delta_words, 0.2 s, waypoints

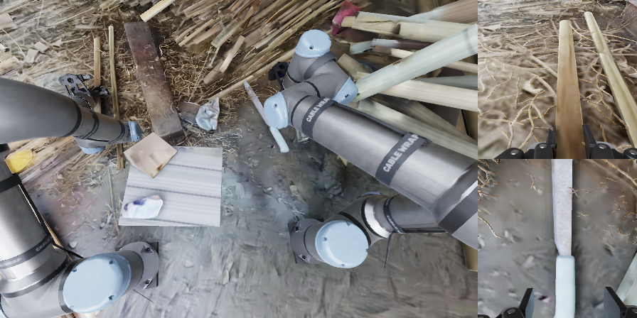R 201 640 418, 0 100 -1, 90 0 43, 69. L -583 746 594, -21 54 82, 97 0 25, 29. Camera 765, 6 94 34, 100 -7 0

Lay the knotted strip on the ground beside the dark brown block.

R right 0 open 1 L up 23 open 31
